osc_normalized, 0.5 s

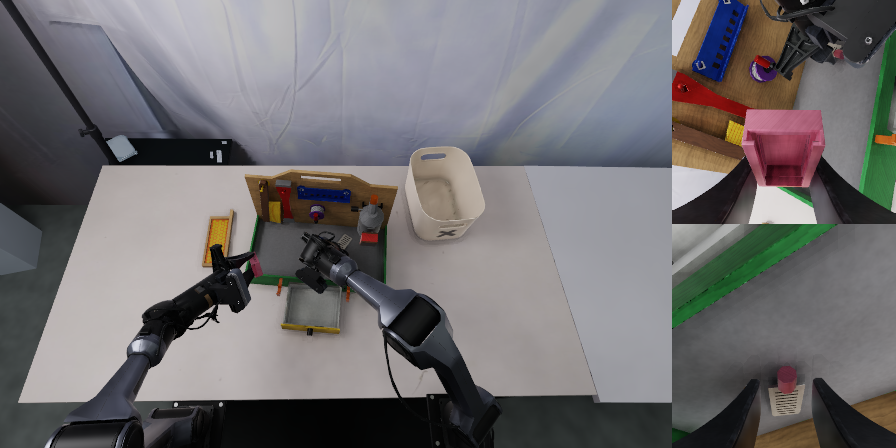R 398 -21 77, 39 -18 -90, 59 80 10, 32. L 324 174 192, 70 -57 -43, -62 -18 -76, 34. Camera -7 -1 988, 48 -3 -88, -2 -100 2

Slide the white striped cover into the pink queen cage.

[0.011, -0.006, -0.023, 0.000, 0.000, 0.000, 0.36, 0.000, 0.000, 0.000, 0.000, 0.000, 0.000, 1.00]
